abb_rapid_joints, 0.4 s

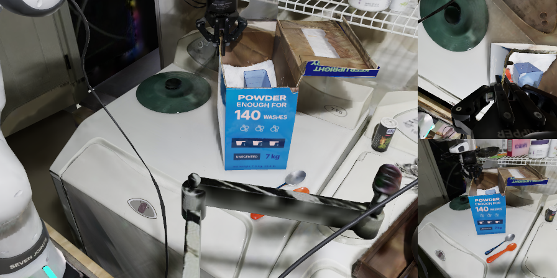R joints -12 10 7 -99 -2 110 136, 620 -55 223, 1 0 -100, 65 -76 0, 5. Camera -146 -599 706, 61 46 -64, 61 -79 0
MoveAbsJ [-11.8,10.4,7.5,-98.8,-1.9,110.5,136.4], vmax, fine, tool0;
g_MoveTo 5.4;

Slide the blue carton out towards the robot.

MoveAbsJ [-12.2,6.2,7.5,-101.3,-0.9,108.5,134.8], vmax, fine, tool0;
g_MoveTo 0.0;
